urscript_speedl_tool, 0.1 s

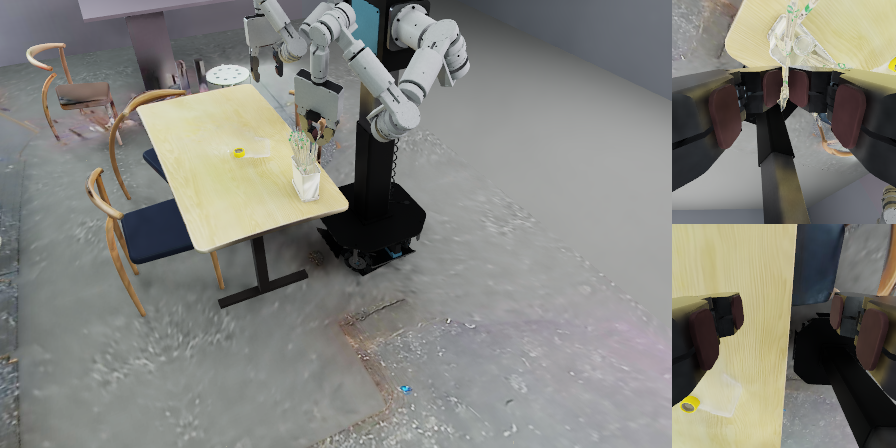R -323 1017 2156, 1 100 0, 89 -1 46, 101. L -63 914 1437, -4 95 32, -86 -20 47, 16. Camera 1186, 0 67 74, 100 0 0

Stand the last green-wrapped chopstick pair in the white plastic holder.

speedl(in_tool([0.000, 0.000, 0.000, 0.00, 0.00, 0.00]), a=5) # right
rq_move(0) # right
speedl(in_tool([0.014, -0.005, 0.103, 0.00, 0.00, 0.00]), a=5) # left
rq_move(216) # left
